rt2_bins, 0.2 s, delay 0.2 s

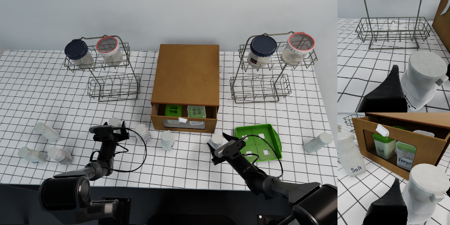R 292 -87 97, 74 55 -39, 59 -80 -1, 70. L 332 348 105, 92 12 -38, 13 -99 0, 70. Camera 1 7 915, 44 12 -89, 10 -99 -9

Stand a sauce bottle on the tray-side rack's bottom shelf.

0 128 128 128 128 128 128 86 127 128 128 128 128 128 76
